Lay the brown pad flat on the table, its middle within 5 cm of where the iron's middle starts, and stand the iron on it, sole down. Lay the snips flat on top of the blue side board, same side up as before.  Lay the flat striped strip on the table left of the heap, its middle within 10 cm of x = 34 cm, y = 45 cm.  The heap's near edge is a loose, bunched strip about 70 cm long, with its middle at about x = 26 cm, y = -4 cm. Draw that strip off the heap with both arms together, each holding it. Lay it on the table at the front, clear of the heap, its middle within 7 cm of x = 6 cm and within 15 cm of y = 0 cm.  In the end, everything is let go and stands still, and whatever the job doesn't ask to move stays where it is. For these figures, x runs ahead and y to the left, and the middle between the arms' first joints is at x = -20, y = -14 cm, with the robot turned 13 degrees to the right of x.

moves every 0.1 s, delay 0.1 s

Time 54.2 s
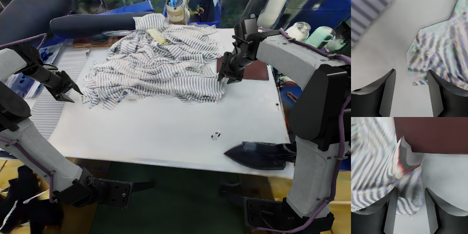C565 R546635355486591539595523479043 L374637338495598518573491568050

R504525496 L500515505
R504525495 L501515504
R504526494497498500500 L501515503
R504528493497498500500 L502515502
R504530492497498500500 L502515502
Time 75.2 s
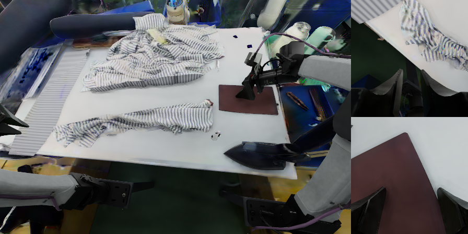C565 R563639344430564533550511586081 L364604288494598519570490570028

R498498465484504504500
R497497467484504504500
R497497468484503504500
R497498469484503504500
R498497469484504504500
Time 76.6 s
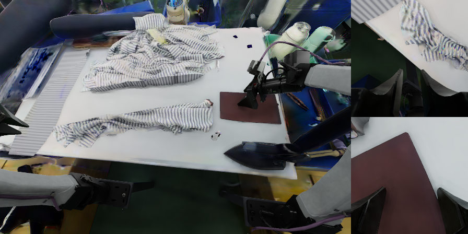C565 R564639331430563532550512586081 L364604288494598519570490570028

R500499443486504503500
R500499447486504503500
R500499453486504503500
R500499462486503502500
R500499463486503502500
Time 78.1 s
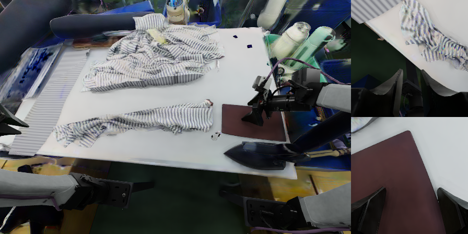C565 R564639316429563532549511586081 L364604288494598519570490570028

R498498468484505503500
R498498469484504503500
R498499469484504503500
R498498469484504503500
R499498475486504503500
R499497480488503502500
R500497486490503502500
R500496491492502501500
R501495496495502501500
R502495502497501501500
R503487503498501500500
R503479505500501500500
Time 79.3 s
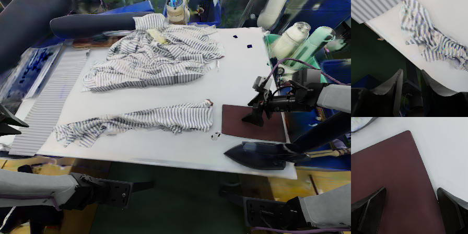C565 R564639317429563532550511586081 L364604288494598519570490570028

R503458497
R502436492
R502418483
R501425486504500501500
R501425480504500502500
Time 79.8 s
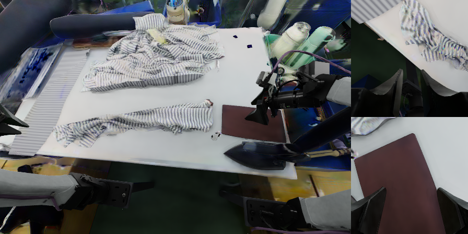C565 R565629314431565530550514585081 L364604288494598519570490570028

R502440474502497497500
R503445469501495492500
R503450469502491486500
R504456469501489482500
R502464467500487480500
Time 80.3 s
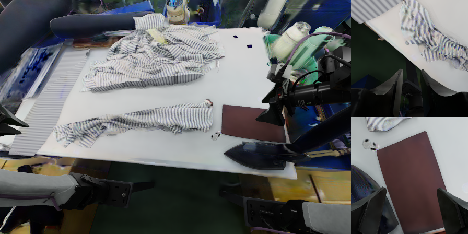C565 R567616306436572526547511587081 L364604288494598519570490570028

R502468464500486479500
R504470461500486478500
R507470461501487477500
R508471461501487477500
R508473460501487477500
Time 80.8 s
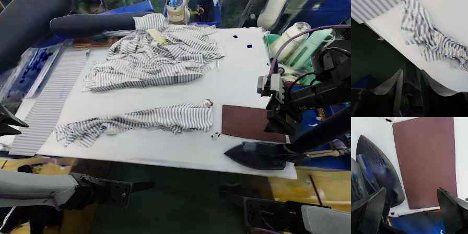C565 R567612294456589511531504595081 L364604288494598519570490570028

R509476458500487477500
R510479456499488477500
R510482456498489479500
R511483460498491481500
R511483465499493484500
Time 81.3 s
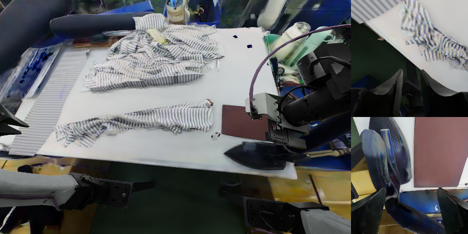C565 R568610283478598504516500599081 L364604288494598519570490570028

R510484473500496489500
R508484476500497491500
R507484477501498492500
R505485476501497492500
R506484476501498493500
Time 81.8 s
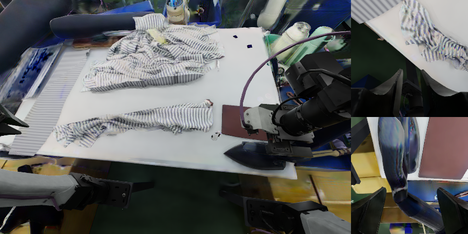C565 R570609277493600500506501600081 L364604288494598519570490570028

R506484477501499493500
R507485478501499493500
R506486479501500494500
R506486481501501496500
R506486484502502498500
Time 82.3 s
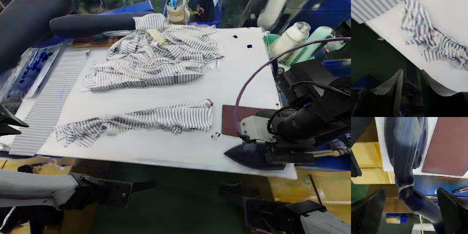C565 R570608274501600499502501600081 L364604288495598519570490570028

R505486486502502499500
R504486486
R504486487
R504486486
R503487488
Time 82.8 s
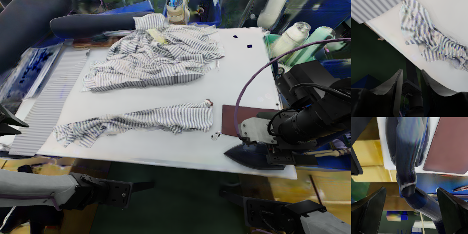C565 R571607272502600499503501600081 L364604288495598519570490570028

R502491492
R501495497
R500498501
R499498503
R499498504
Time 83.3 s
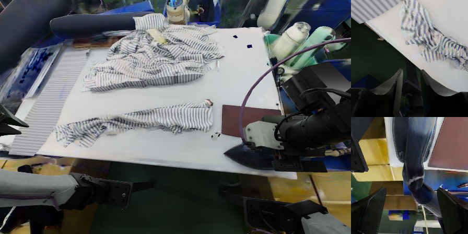C565 R572605269502600499504501600081 L364604288495598519570490570028

R499498504
R499498504
R499499503
R499500502
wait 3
R500514501
R500527502
R500539501
R500544503
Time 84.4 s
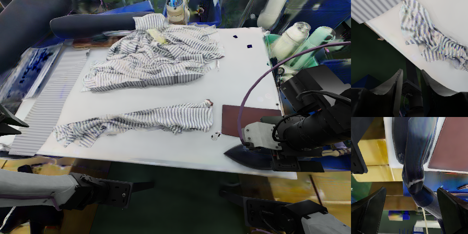C565 R572610268502600497504503600081 L364604288495598519570490570028

R499533507504500501500
R498522509505500502500
R498515510505500502500
R499514507503500501500
R499512503502500501460
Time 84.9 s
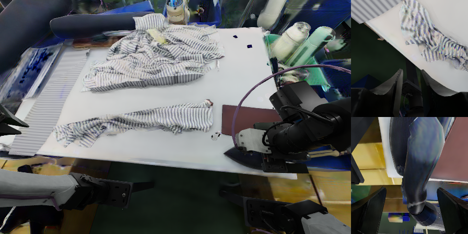C565 R572618269502600499504501600081 L364604288495598519570490570028

R500510502501500501460
R500509501501500501460
R500508497499500501460
R500508495498500501464
R500508495498500501464
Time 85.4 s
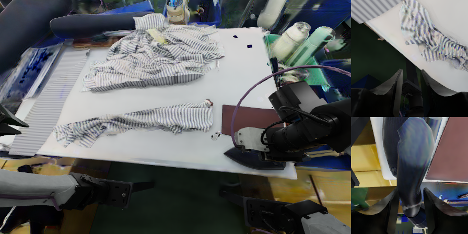C565 R572619271502600502504498600038 L364604288495598519570490570028

R500508495498500501464
R501500495
R501493495
R501485495
R500478495
R500471495
R500464495
R501465496
R503467500
R504472503503500498490
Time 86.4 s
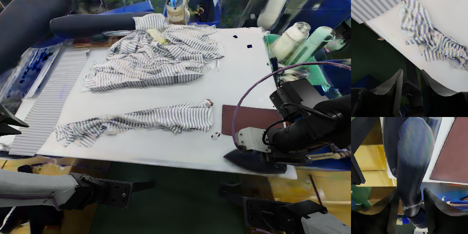C565 R570616269499600497503503600038 L364604288495598519570490570028

R504474504504500498490
R504474504504500498490
R504474504504501498490
R504476504503500498490
R504480503503500498490
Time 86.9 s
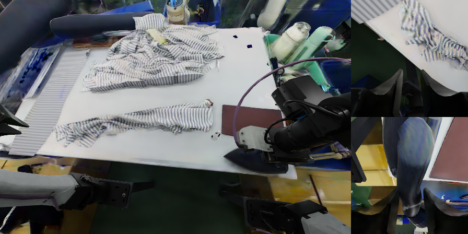C565 R570613270499600498503502600038 L364604288495598519570490570028

R504486501503500498490
R504492500
R504496499
R503496500
R502497501
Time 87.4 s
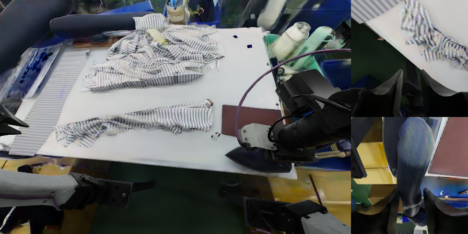C565 R571610269501600498503502600038 L364604288495598519570490570028

R501497503
R500498503
R500500504
R500500504
R500500504
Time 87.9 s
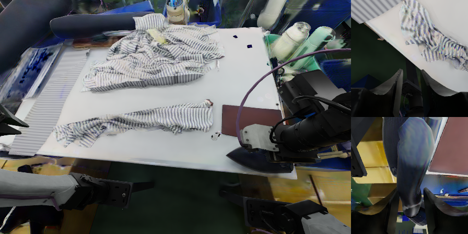C565 R571610269501600499503501600038 L364604288495598519570490570028

R499500503
R499500503
R499500503
R499500503
R499500503
R502501517501501500490
R505502532
R507504545500502500490
R508509552500502500490
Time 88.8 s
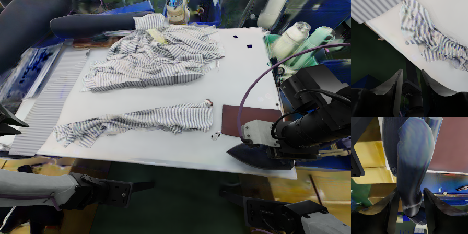C565 R573608275501600499506501600038 L364604288495598519570490570028

R507512553
R507512551501500500490
R507510550
R508510548500500500490
R506508534
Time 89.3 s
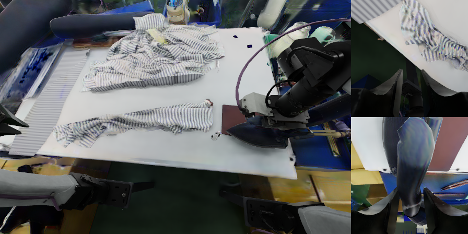C565 R575611294501600499509501600038 L364604288495598519570490570028

R506510529500500500490
R505511524
R504511520498501501490
R504516514
R503518508
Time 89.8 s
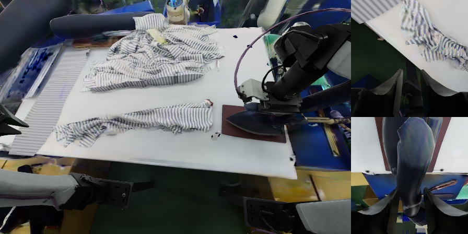C565 R577613304501600501510499599038 L364604288495598519570490570028

R501517504
R500519502
R500521501
R500523500
R500525499
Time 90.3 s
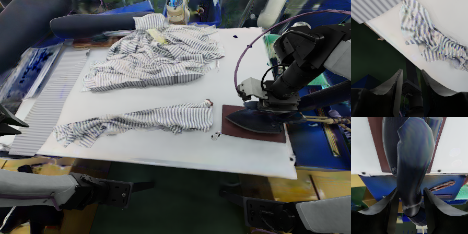C565 R577614305501600502511498599038 L364604288495598519570490570028

R500526498
R500525498
R500522498
R500519499
R500519499
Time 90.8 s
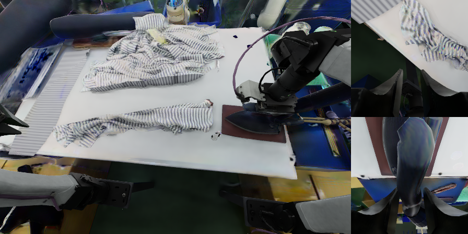C565 R577617305501600501511499599038 L364604288495598519570490570028

R500519499
R500519499
R500519499
R500518498
R502517498
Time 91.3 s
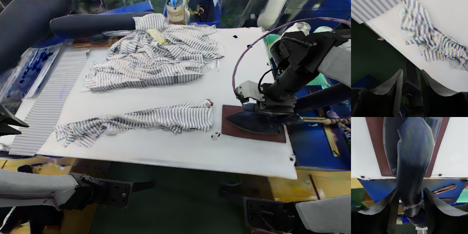C565 R577617305501600501510499599038 L364604288495598519570490570028

R501516497497499500534
R501516497497499500534
R501516497497499500531
R496515493495499503500
R493512492495499504500
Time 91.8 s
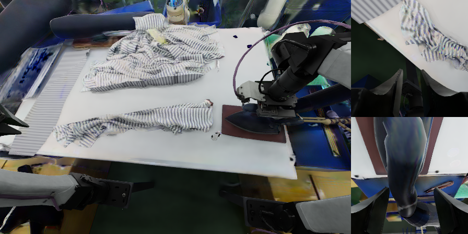C565 R579619307504600504510496599071 L364604288495598519570490570028

R492509494495500504500
R493508495496500504500
R493488496496500503500
R494468496497500503500
R496448496497500502500
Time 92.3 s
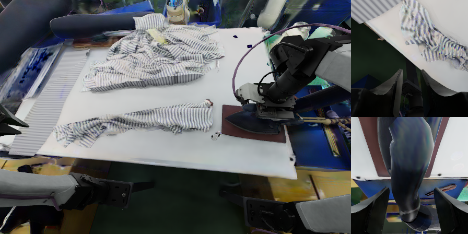C565 R579618307503600502510498599071 L364604288495598519570490570028

R497438494497500502500
R498439488497500501500
R498444483496500501500
R498465480494500500500
R499482481493500500500
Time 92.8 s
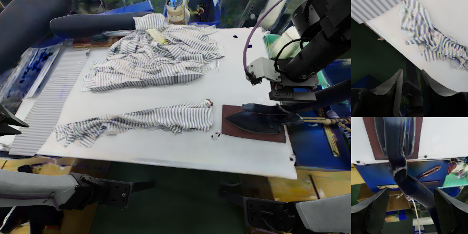C565 R578595310502599510510490599071 L364604288495598519570490570028

R499496483492500500500
R499498487494501500500
R499497491495500500500
R499497492496501500500
R499497495
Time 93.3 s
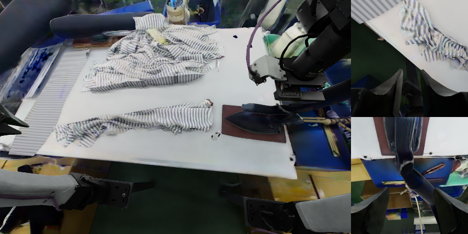C565 R579594306502600504510496599071 L364604288495598519570490570028

R499497496
R499498498
hold
hold
hold
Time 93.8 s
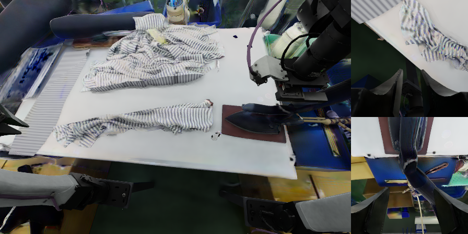C565 R579594305502600502510497599071 L364604288495598519570490570028

hold
hold
hold
hold
hold
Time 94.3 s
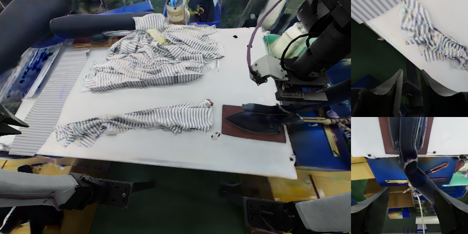C565 R579594305502600502511497599071 L364604288495598519570490570028

hold
hold
hold
hold
hold
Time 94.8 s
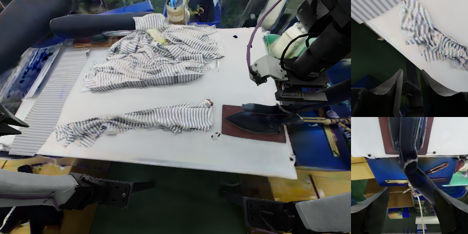C565 R578594305502600502511497599071 L364604288495598519570490570028

hold
hold
hold
hold
hold
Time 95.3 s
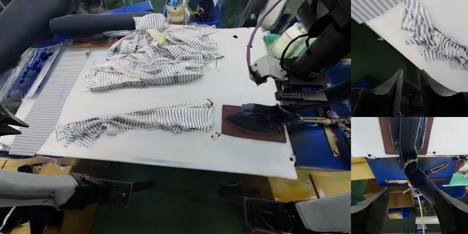C565 R578594305502600502511497599071 L364604288495598519570490570028

done
